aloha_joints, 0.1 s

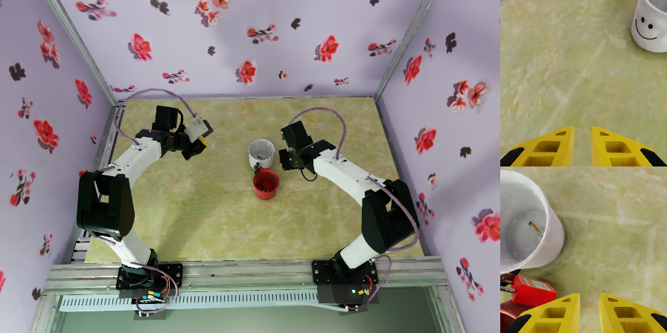R joints 29 90 64 -34 8 17, 353 -149 115, 50 10 -86, 15 -99 -3, 13. L joints -13 97 70 -26 26 41, 413 150 133, 45 -52 -73, -84 -53 -13, 11. Camera -162 -8 947, 51 -1 -86, -2 -100 0
[-0.219, 1.700, 1.227, -0.449, 0.445, 0.710, 0.12, 0.499, 1.569, 1.117, -0.597, 0.141, 0.291, 0.14]

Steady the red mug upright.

[-0.219, 1.700, 1.227, -0.449, 0.445, 0.710, 0.12, 0.480, 1.513, 1.097, -0.515, 0.161, 0.264, 0.14]
